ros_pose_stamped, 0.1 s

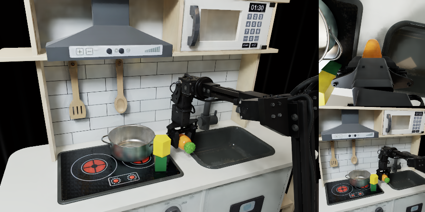R 370 -14 32, 0 0 -100, 12 -99 0, 37. Camera -95 293 352, 83 -42 -37, -44 -90 3
pose: {position: {x: 0.3704, y: -0.0136, z: 0.0318}, orientation: {x: -0.998, y: -0.059, z: 0.000, w: 0.002}}
gripper: {position: 0.0366}

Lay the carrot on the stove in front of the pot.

pose: {position: {x: 0.3701, y: -0.0133, z: 0.0353}, orientation: {x: -0.998, y: -0.059, z: -0.008, w: -0.003}}
gripper: {position: 0.0303}
